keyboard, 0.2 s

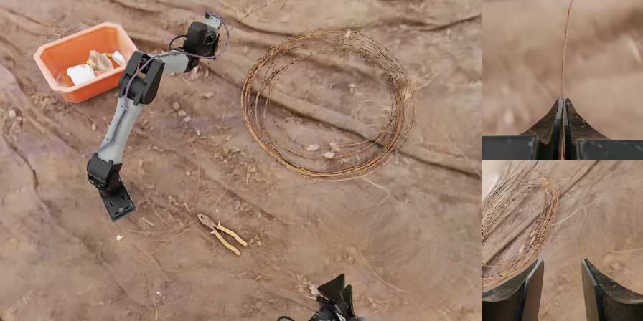R 274 1121 91, 73 2 68, 55 57 -61, 36. L -96 1304 976, 43 51 75, 87 -2 -49, 1. Camera 1381, 0 93 36, 100 0 0

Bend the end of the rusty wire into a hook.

R> x1 L> a1 w1 x1
